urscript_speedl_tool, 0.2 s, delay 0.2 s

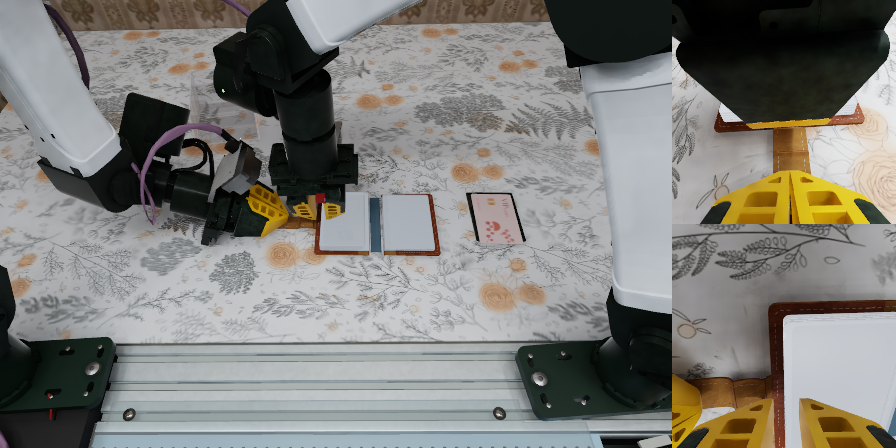R -30 431 374, 5 100 0, 100 -5 -3, 13. L -86 444 377, 93 37 -3, -5 4 -100, 0. Camera 457, -2 77 63, 100 2 0

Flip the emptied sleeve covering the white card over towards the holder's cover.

speedl(in_tool([-0.003, 0.011, 0.028, -0.05, -0.05, 0.00]), a=5) # right
rq_move(227) # right
speedl(in_tool([-0.005, 0.004, -0.002, 0.00, -0.02, 0.00]), a=5) # left
rq_move(255) # left
